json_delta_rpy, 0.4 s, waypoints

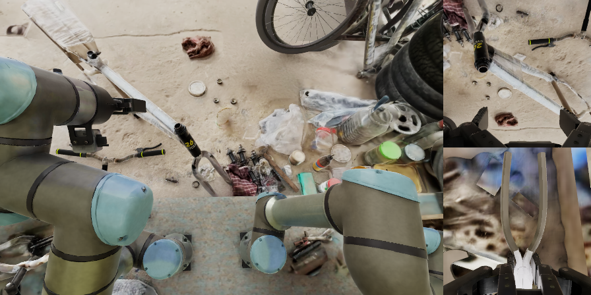R -2 -714 248, 0 0 -100, 14 99 0, 24. L 370 225 692, 49 -3 -87, 1 100 -3, 88. Camera 77 1 1135, 38 -4 -93, -4 -100 3

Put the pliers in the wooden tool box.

{"right": {"position": {"x": 0.0, "y": 0.3, "z": -7.2}, "rotation": {"roll": 0.1, "pitch": 0.0, "yaw": 0.0}, "grip": 0.00}, "left": {"position": {"x": 0.0, "y": 0.0, "z": 0.1}}}
